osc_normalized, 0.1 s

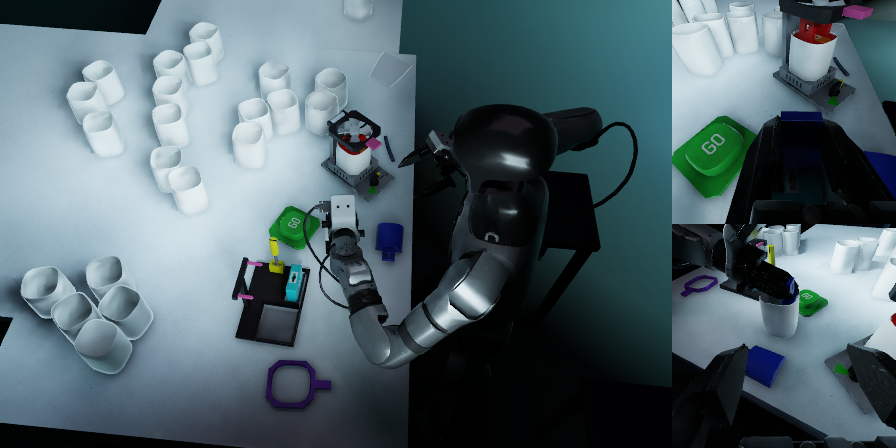R 175 -167 137, 70 60 -37, 65 -76 -1, 79. L 296 -66 99, 37 -86 -34, -92 -40 2, 28. Camera 58 608 1090, 20 -53 -83, -94 -35 0

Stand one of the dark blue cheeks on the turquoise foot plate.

[0.000, 0.000, 0.000, 0.000, 0.000, 0.000, -1.00, -0.004, 0.000, -0.005, 0.010, 0.004, -0.011, -0.03]
